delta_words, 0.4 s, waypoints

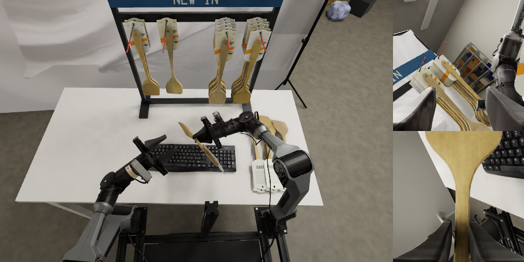R 4 791 434, -89 45 -10, 45 80 -40, 15. L -93 635 326, 81 -30 51, 54 71 -44, 50. Camera 1016, 0 86 51, 100 0 0

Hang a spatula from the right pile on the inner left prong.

R left 40 up 20 near 3 tipnear 5 tipleft 4 close 15 L right 21 down 18 near 32 tipaway 2 cw 7 tipleft 4 open 1
